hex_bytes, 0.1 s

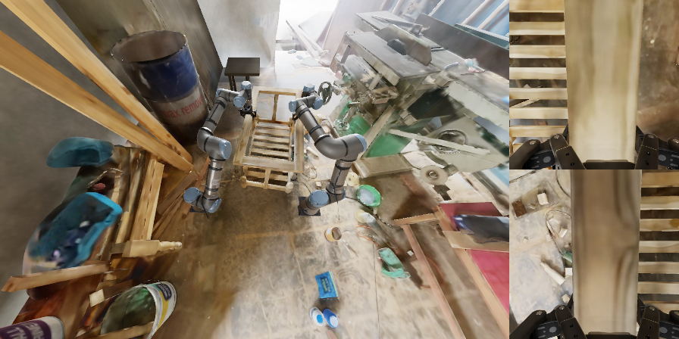R 380 899 960, 3 100 -6, -99 4 15, 70. L -59 905 1024, 2 100 1, -99 2 16, 73. Camera 1390, -1 87 49, 100 1 0

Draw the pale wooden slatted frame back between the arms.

8468087FB7F28037FF63484D8077F1800800800599
